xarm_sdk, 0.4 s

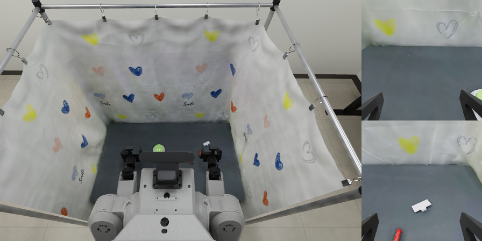R 444 -253 147, 93 0 -36, 0 -100 -1, 89. L 446 252 144, 93 2 -37, 3 -100 0, 89. Camera -87 -35 1385, 52 -2 -86, -1 -100 2
right.set_servo_cartesian([443.7, -252.5, 147.5, -179.2, -68.6, -1.0])
right.set_gripper_position(839)
left.set_servo_cartesian([446.0, 251.7, 143.9, 179.5, -68.5, 2.0])
left.set_gripper_position(840)

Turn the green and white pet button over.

right.set_servo_cartesian([445.7, -210.6, 137.9, -181.9, -66.2, 6.8])
left.set_servo_cartesian([446.1, 247.0, 144.9, 162.9, -66.0, 16.1])
left.set_gripper_position(847)
